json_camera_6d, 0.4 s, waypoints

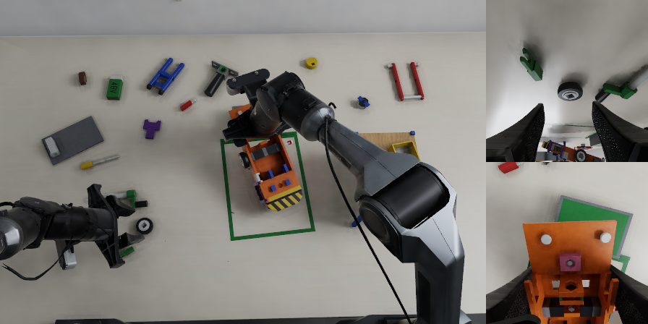R 28 -66 862, -14 18 97, 92 -35 20, 80. L -223 128 820, 48 16 86, -39 -84 38, 55. Camera 850, 0 -41 -91
{"right": {"position": [0.028, -0.066, 0.862], "rotation": [-0.374, -0.921, 0.114, 0.916, -0.347, 0.200], "gripper": 0.080}, "left": {"position": [-0.223, 0.128, 0.820], "rotation": [-0.785, 0.518, 0.339, -0.391, -0.840, 0.376], "gripper": 0.055}}

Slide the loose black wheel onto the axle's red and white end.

{"right": {"position": [0.028, -0.066, 0.862], "rotation": [-0.374, -0.920, 0.115, 0.916, -0.347, 0.200], "gripper": 0.039}, "left": {"position": [-0.207, 0.129, 0.852], "rotation": [-0.798, 0.504, 0.329, -0.386, -0.848, 0.364], "gripper": 0.054}}
